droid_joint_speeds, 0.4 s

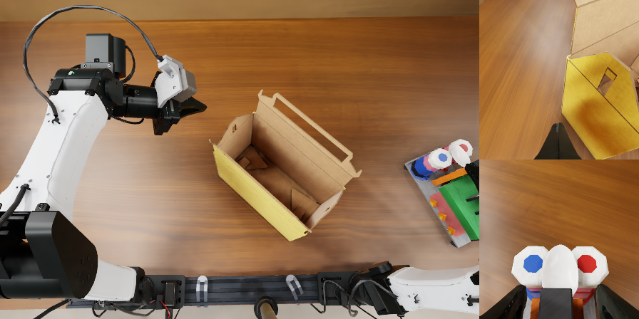R joints -69 100 72 -63 -55 -92, 245 -479 165, 76 33 -56, 39 -92 -2, 51. L joints 0 98 80 -54 58 67, 354 101 225, 15 -85 -50, -98 -19 2, 0. Camera 61 29 791, 31 -1 -95, -2 -100 0

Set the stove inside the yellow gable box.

[0.00, -0.01, 0.00, 0.00, 0.00, 0.00, 0.89, 0.00, 0.00, 0.00, 0.00, 0.00, 0.00, 1.00]
